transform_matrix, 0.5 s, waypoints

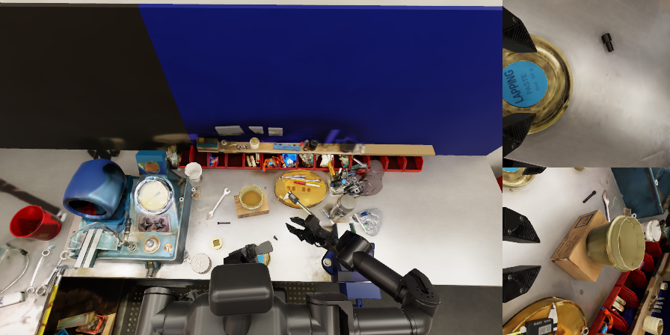R 388 -213 172, 49 59 -65, 77 -64 -1, 28. L 248 -65 30, 12 -33 -94, -94 -34 0, 74. Camera 61 -39 1402, 45 2 -89, 2 -100 -1
right matrix: 0.418 0.766 0.488 0.388 0.493 -0.643 0.587 -0.213 0.763 -0.005 -0.647 0.172; gripper: 0.028
left matrix: 0.319 -0.940 0.118 0.248 -0.881 -0.341 -0.328 -0.065 0.349 0.001 -0.937 0.030; gripper: 0.074

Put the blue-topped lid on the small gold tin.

right matrix: 0.418 0.766 0.488 0.388 0.493 -0.643 0.587 -0.213 0.763 -0.005 -0.646 0.172
left matrix: 0.316 -0.941 0.120 0.248 -0.883 -0.338 -0.325 -0.064 0.347 -0.003 -0.938 0.020; gripper: 0.034
